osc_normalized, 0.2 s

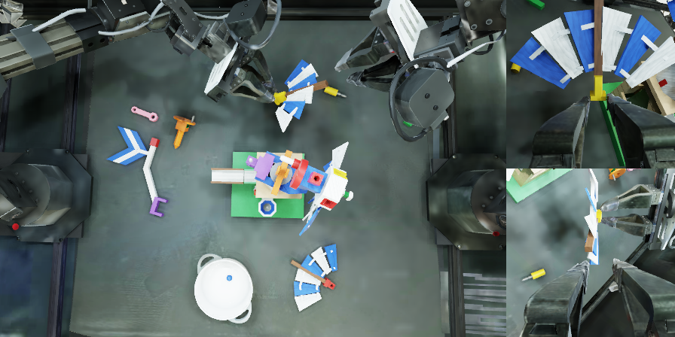R 187 -132 258, -2 63 -78, 47 69 55, 21. L 189 -22 150, -42 -77 -48, -89 25 39, 15. Camera 2 -4 694, 9 2 -100, 1 -100 -2

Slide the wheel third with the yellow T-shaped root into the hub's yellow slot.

[0.000, 0.000, 0.000, 0.000, 0.000, 0.000, 0.30, -0.022, -0.008, 0.016, -0.022, 0.034, 0.041, 1.00]
